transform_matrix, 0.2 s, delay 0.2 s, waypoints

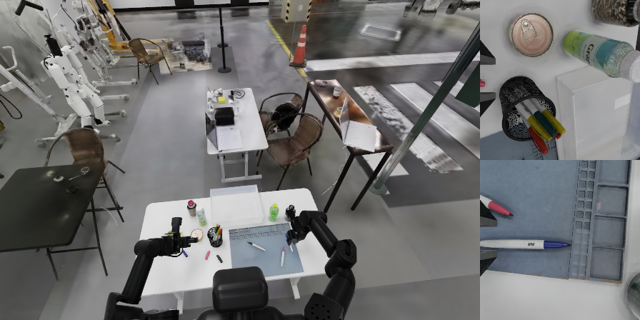R 480 -316 70, 3 7 -100, 18 -98 -6, 25. L 486 250 151, 45 -44 -78, -20 -90 39, 29. Camera -85 -9 1349, 70 -2 -71, -4 -100 -2
right matrix: 0.984 0.177 0.035 0.480 0.174 -0.982 0.071 -0.316 0.046 -0.064 -0.997 0.070; gripper: 0.025
left matrix: 0.868 -0.205 0.453 0.486 0.016 -0.900 -0.436 0.250 0.497 0.386 -0.778 0.151; gripper: 0.029

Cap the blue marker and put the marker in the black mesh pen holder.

right matrix: 0.987 0.159 0.002 0.482 0.159 -0.987 0.005 -0.318 0.003 -0.005 -1.000 0.058; gripper: 0.026
left matrix: 0.932 0.253 0.258 0.468 0.316 -0.918 -0.240 0.300 0.176 0.305 -0.936 0.111
